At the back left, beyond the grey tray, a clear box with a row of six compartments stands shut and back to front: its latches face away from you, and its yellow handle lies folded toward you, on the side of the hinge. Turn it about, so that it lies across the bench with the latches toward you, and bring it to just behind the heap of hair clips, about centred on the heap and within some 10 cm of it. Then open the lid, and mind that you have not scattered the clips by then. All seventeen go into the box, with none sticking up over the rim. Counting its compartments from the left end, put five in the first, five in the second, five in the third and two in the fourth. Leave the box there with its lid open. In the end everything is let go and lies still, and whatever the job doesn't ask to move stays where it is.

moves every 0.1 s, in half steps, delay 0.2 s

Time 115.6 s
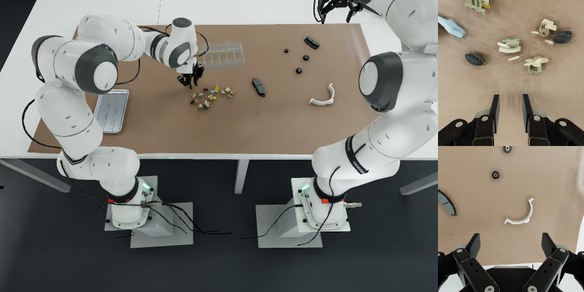C564 R605665455506600493600494496087e602605341 L465743448500600499420500440030e410616363

L540494434
L537490429
L533486427
L531482425
L529480425
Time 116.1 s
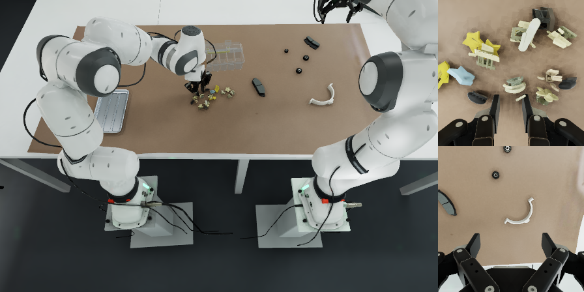C564 R605665455506600493600494496087e602605341 L474746439500600498420499440030e412615362

L529482423
L529482425
L529482425
L529482425
L529482425
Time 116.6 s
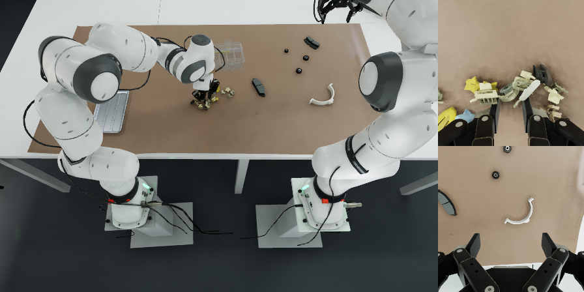C564 R605665455506600493600494496087e602605341 L483746428500600499419499441030e414614358

L529480425
L529476425
L514434445
L499394466
L483358483
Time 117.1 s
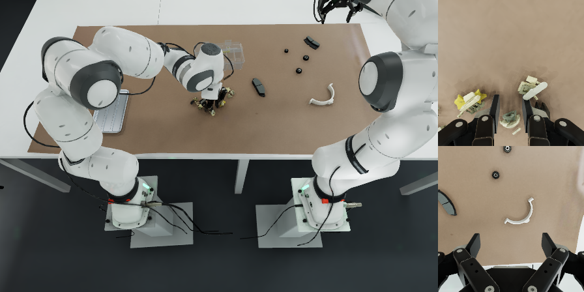C564 R605665455506600493600494496087e602605341 L491745417500600499419499441030e416613353

L476336489
L478374489
L479420485
L481466483
L485490483494502498500
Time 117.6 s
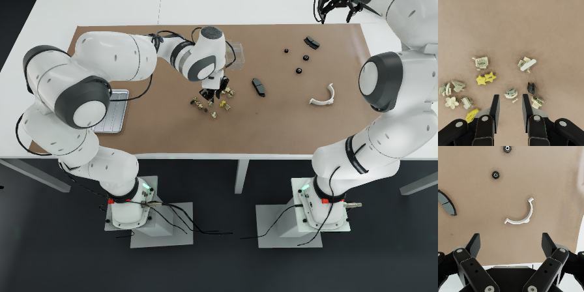C564 R605665455506600493600494496087e602605341 L492724416500600502420501439030e414609341

L487498482494502498500
L487498482494502498500
L487498482494502498500
L487498482494502498500
L487496482494502498500
L489496482494504498500
L489496482494504498500
L489496482
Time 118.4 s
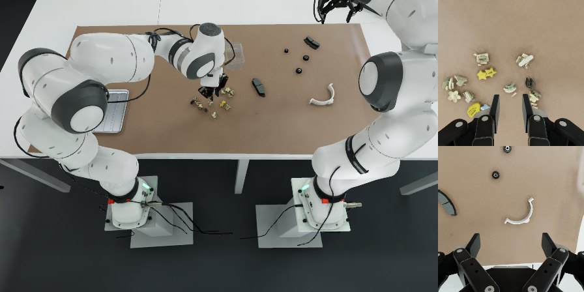C564 R605665455506600493600494496087e602605341 L491722416500600502421501439030e413608338

L489496482
L489496482
L487496484
L488494490
L488492494
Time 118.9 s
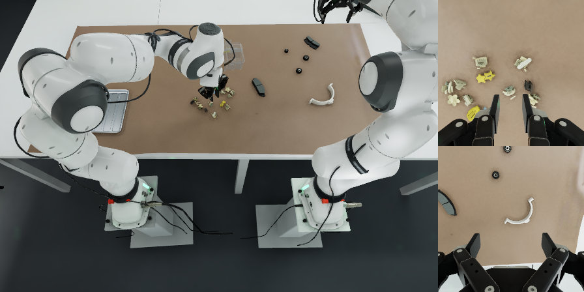C564 R605665455506600493600494496087e602605341 L491722415501600500420500440030e413608338

L490492496
L490492496
L490492496
L490492496
L490492496
L490492496
L492494496
L494494498
L498498498
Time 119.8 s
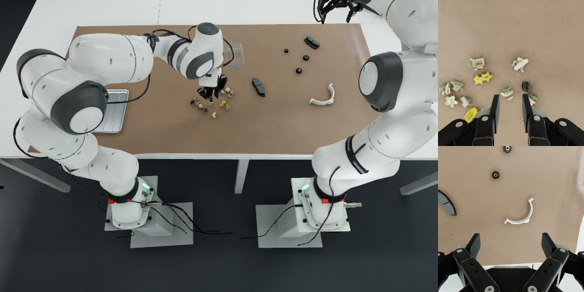C564 R605665455506600493600494496087e602605341 L490722414501600499420500441030e413608337

hold
hold
hold
hold
L500502502500482500516
L500502506500466500516
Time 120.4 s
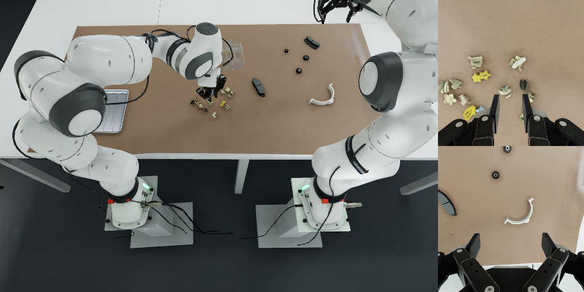C564 R605665455506600493600494496087e602605341 L489721414500600500420500440030e412608335

L498502508500452500515
L500504508500444502500
L502504510500442502500
L504504510500442500500
L504504512502442500500
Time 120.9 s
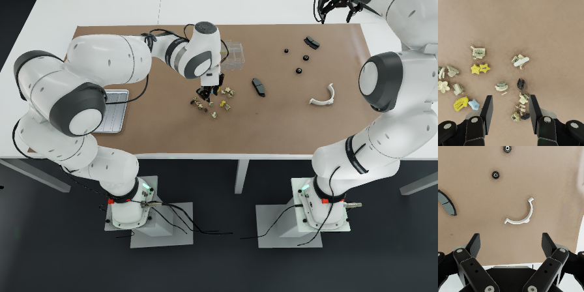C564 R605665455506600493600494496087e602605341 L488721415500600499435500424046e412608336

L504506512502442500500
L506506512502442500500
L509506514502442500500
L509508516502442500500
L509508516502442500500
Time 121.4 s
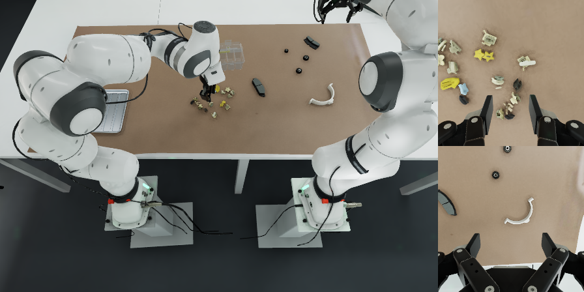C564 R605665455506600493600494496087e602605341 L487721416500600499466499406046e412608336

L509510518502442500500
L511510518502442500500
L511512520502442500500
L513512520502442500500
L513514520502442500500
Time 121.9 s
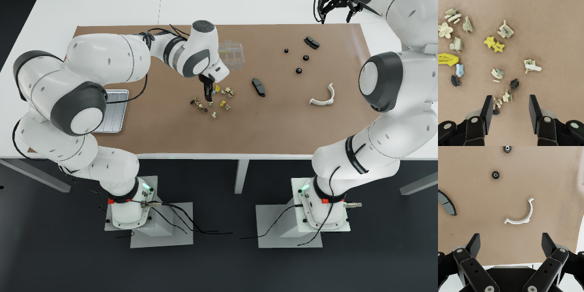C564 R605665455506600493600494496087e602605341 L486721417500600499502499400046e412608336

L515514521502442500500
L515516521502442500500
L515518523502442500500
L515518523502442500500
L517520523502444500500
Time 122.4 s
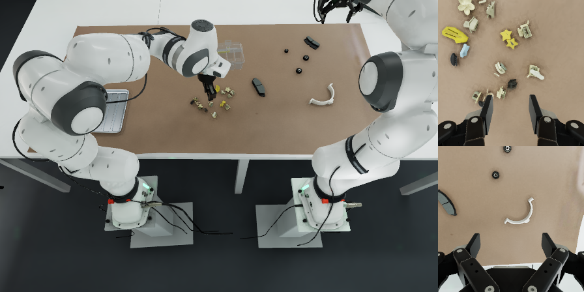C564 R605665455506600493600494496087e602605341 L485722418500600499538499407046e412608336

L517522523502444500500
L517524523502444500500
L517524525502444500500
L517524525502444500500
L515536529502454502500
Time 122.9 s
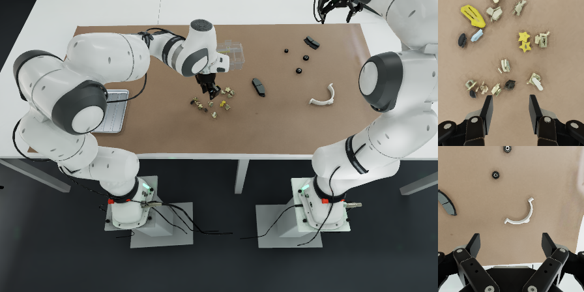C564 R605665455506600493600494496087e602605341 L485722419501600499568499427046e412608337

L513546534502464502500
L513544532502478500500
L517548529502488500500
L517546525502494500500
L517544521
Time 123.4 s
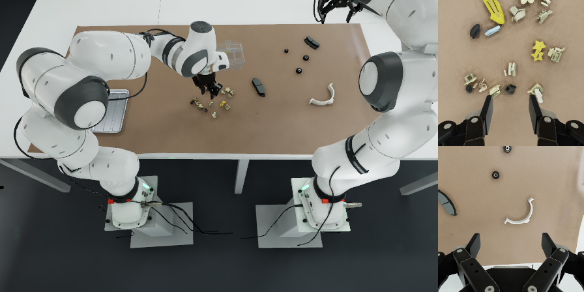C564 R605665455506600493600494496087e602605341 L484725421500600499584499446046e413608340

L517542517
L515540517
L515540517
L515540517
L515536517
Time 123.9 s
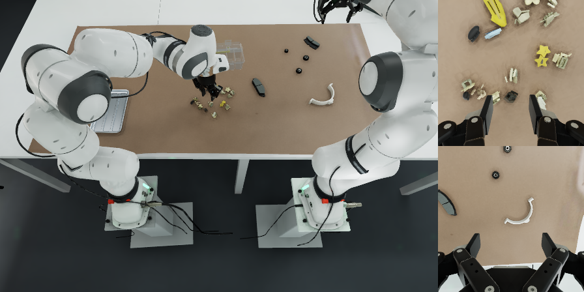C564 R605665455506600493600494496087e602605341 L484730422500600499585499447046e413609343

L515530515
L515524515
L515522515
L515520515
L515520515
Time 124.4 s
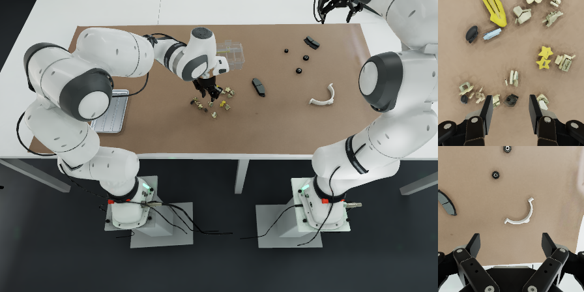C564 R605665455506600493600494496087e602605341 L484732422500600499585499447046e413610345

L515520515
L515520515
L515518513
L514514509
L512506506
L510498506
L508494506
